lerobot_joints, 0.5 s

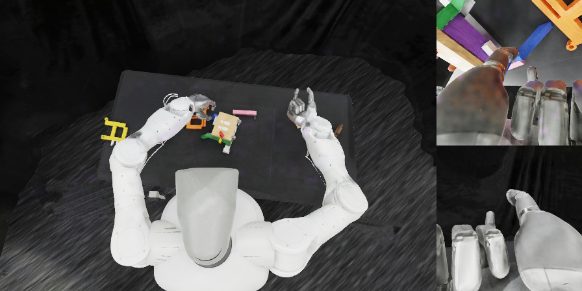R joints 48 -54 27 67 88 -12 -16, 634 -383 215, 95 -2 32, -24 -74 64, 36, tips -47 -73 199, -45 -120 200, -24 -78 98, -3 -82 92, 18 -87 80. L joints 84 -19 -29 53 -70 2 8, 578 26 81, -6 -33 -94, 97 -24 2, 32, tips -46 73 197, -45 112 197, -25 75 101, -5 78 96, 15 80 86. Camera 42 -27 1288, 30 1 -96, 2 -100 -1
{"right_j1.pos": 48.2, "right_j2.pos": -54.3, "right_j3.pos": 27.4, "right_j4.pos": 66.7, "right_j5.pos": 87.6, "right_j6.pos": -12.4, "right_j7.pos": -15.8, "right_grip.pos": 38, "right_thumb_x.pos": -47.0, "right_thumb_y.pos": -73.4, "right_thumb_z.pos": 199.4, "right_index_x.pos": -45.4, "right_index_y.pos": -119.5, "right_index_z.pos": 200.3, "right_middle_x.pos": -23.6, "right_middle_y.pos": -78.0, "right_middle_z.pos": 98.2, "right_ring_x.pos": -2.6, "right_ring_y.pos": -81.6, "right_ring_z.pos": 91.9, "right_little_x.pos": 17.5, "right_little_y.pos": -86.7, "right_little_z.pos": 80.2, "left_j1.pos": 83.6, "left_j2.pos": -18.6, "left_j3.pos": -29.4, "left_j4.pos": 52.7, "left_j5.pos": -69.5, "left_j6.pos": 2.2, "left_j7.pos": 7.6, "left_grip.pos": 33, "left_thumb_x.pos": -45.7, "left_thumb_y.pos": 72.8, "left_thumb_z.pos": 197.3, "left_index_x.pos": -44.8, "left_index_y.pos": 112.0, "left_index_z.pos": 197.2, "left_middle_x.pos": -25.4, "left_middle_y.pos": 74.9, "left_middle_z.pos": 100.6, "left_ring_x.pos": -5.2, "left_ring_y.pos": 77.6, "left_ring_z.pos": 96.0, "left_little_x.pos": 15.2, "left_little_y.pos": 80.4, "left_little_z.pos": 85.8}

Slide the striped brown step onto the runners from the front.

{"right_j1.pos": 46.0, "right_j2.pos": -55.4, "right_j3.pos": 28.8, "right_j4.pos": 65.6, "right_j5.pos": 92.9, "right_j6.pos": -13.7, "right_j7.pos": -16.9, "right_grip.pos": 37, "right_thumb_x.pos": -47.0, "right_thumb_y.pos": -73.4, "right_thumb_z.pos": 199.5, "right_index_x.pos": -45.4, "right_index_y.pos": -119.6, "right_index_z.pos": 200.3, "right_middle_x.pos": -23.6, "right_middle_y.pos": -78.0, "right_middle_z.pos": 98.2, "right_ring_x.pos": -2.7, "right_ring_y.pos": -81.7, "right_ring_z.pos": 91.8, "right_little_x.pos": 17.5, "right_little_y.pos": -86.7, "right_little_z.pos": 80.2, "left_j1.pos": 83.6, "left_j2.pos": -18.6, "left_j3.pos": -29.4, "left_j4.pos": 52.7, "left_j5.pos": -69.5, "left_j6.pos": 2.2, "left_j7.pos": 7.6, "left_grip.pos": 36, "left_thumb_x.pos": -45.5, "left_thumb_y.pos": 73.2, "left_thumb_z.pos": 197.2, "left_index_x.pos": -44.6, "left_index_y.pos": 111.3, "left_index_z.pos": 197.0, "left_middle_x.pos": -25.4, "left_middle_y.pos": 74.9, "left_middle_z.pos": 100.5, "left_ring_x.pos": -5.2, "left_ring_y.pos": 77.6, "left_ring_z.pos": 96.0, "left_little_x.pos": 15.2, "left_little_y.pos": 80.5, "left_little_z.pos": 85.7}
